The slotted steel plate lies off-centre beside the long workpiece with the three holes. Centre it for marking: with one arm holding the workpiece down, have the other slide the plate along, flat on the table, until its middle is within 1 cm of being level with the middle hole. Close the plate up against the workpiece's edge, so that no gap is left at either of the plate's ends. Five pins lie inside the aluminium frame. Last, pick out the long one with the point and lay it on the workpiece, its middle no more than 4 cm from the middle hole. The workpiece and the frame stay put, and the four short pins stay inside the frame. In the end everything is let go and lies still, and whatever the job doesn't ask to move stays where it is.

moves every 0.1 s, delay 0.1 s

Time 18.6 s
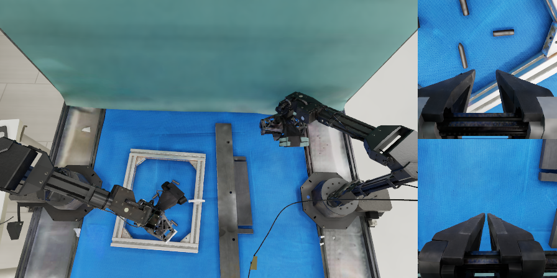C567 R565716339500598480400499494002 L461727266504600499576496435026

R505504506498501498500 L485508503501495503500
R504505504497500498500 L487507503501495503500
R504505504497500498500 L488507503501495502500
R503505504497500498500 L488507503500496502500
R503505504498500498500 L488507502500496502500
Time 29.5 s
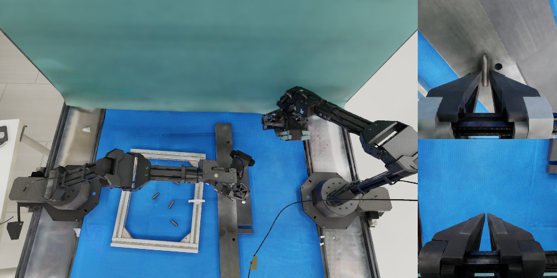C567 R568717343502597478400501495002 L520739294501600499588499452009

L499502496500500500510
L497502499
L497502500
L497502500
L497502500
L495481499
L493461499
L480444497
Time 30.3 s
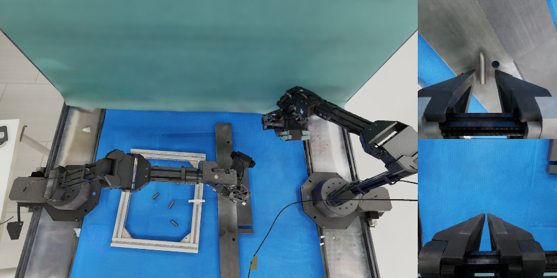C567 R568717343502597478400501495002 L519737293499600499587501451022

L470431496
L461434495
L457443494
L471463497
L486478499
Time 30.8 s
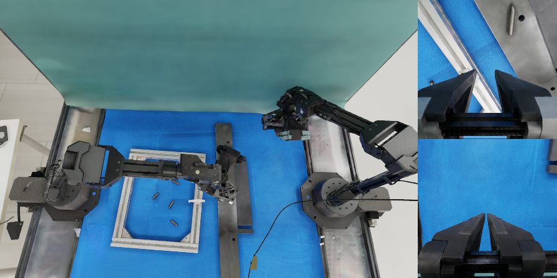C567 R568717343502597478400501495002 L505715291500600499587499451022

L495490501
L497492501
L498491501
L498491501
L499492501
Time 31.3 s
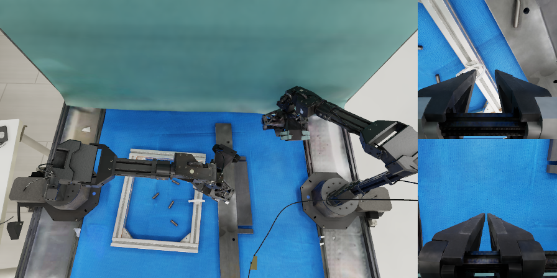C567 R568717343502597478400501495002 L504715291500600499587499451022

L499496501
L499499501
hold
hold
hold
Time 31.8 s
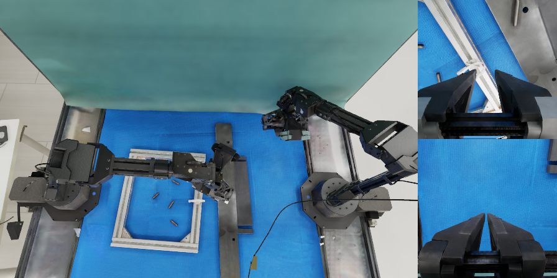C567 R568717343502597478400501495002 L504713291501600499587499451022

hold
hold
hold
hold
hold
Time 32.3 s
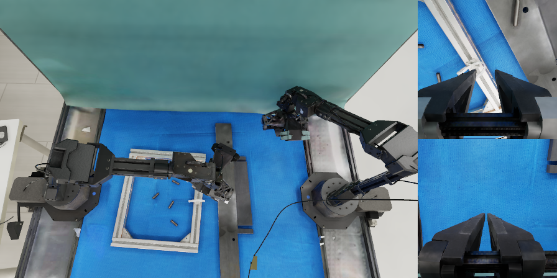C567 R568717343502597478400501495002 L504713291501600499587499452022

hold
hold
hold
hold
hold
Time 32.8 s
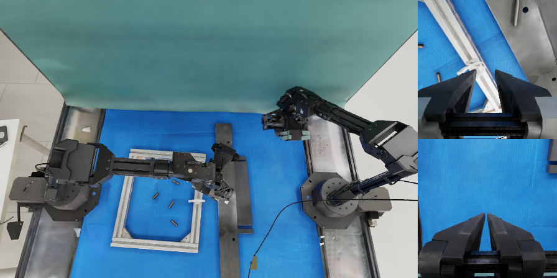C567 R568717343502597478400501495002 L504713291501600499587499452022

done
